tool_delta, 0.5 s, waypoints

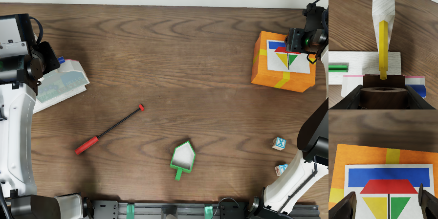R 431 738 488, 4 83 56, 100 0 -8, 60. L -313 629 353, -28 79 55, 89 0 46, 40. Camera 892, 2 95 33, 100 -2 0

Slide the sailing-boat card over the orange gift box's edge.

R500500500500500500501 L517500521500500499460
